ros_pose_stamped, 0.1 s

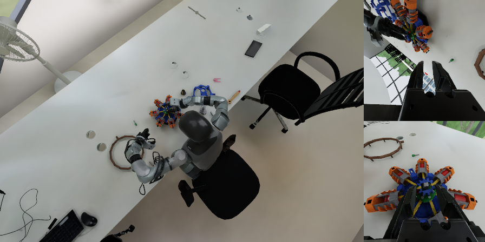R 327 -38 87, 51 70 -49, 80 -60 -1, 38. L 285 169 151, 42 -63 -65, 11 75 -66, 17. Camera -76 196 1235, 23 -20 -95, -68 -74 -1
right_pose: {position: {x: 0.3267, y: -0.0376, z: 0.0867}, orientation: {x: -0.773, y: -0.386, z: -0.448, w: 0.230}}
right_gripper: {position: 0.0381}
left_pose: {position: {x: 0.2846, y: 0.1689, z: 0.1514}, orientation: {x: -0.027, y: 0.907, z: -0.355, w: 0.223}}
left_gripper: {position: 0.0168}

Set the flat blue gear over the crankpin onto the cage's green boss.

right_pose: {position: {x: 0.3267, y: -0.0367, z: 0.0825}, orientation: {x: -0.772, y: -0.387, z: -0.448, w: 0.231}}
right_gripper: {position: 0.0000}
left_pose: {position: {x: 0.2847, y: 0.1690, z: 0.1516}, orientation: {x: -0.027, y: 0.907, z: -0.356, w: 0.223}}
left_gripper: {position: 0.0172}
